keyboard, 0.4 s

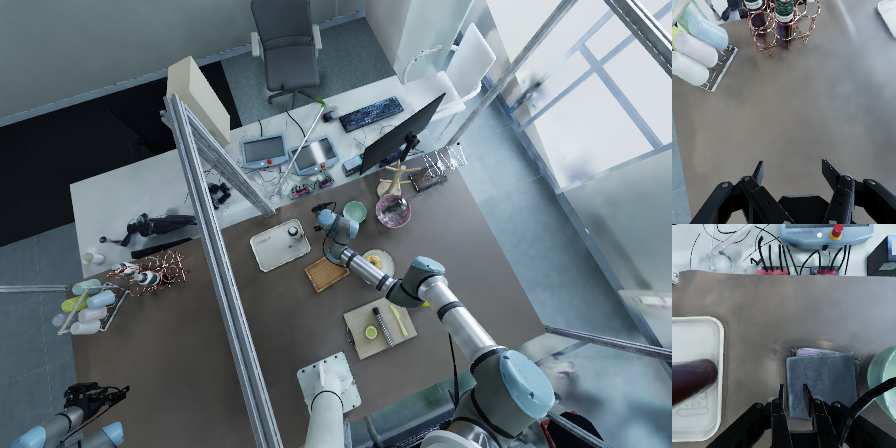R -60 1359 308, -4 99 9, 92 0 40, 32. L -921 1157 -439, 0 99 14, 100 -1 7, 88. Camera 1409, 0 97 23, 100 0 0

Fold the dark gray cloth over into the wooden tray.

R> a2 f6 x1
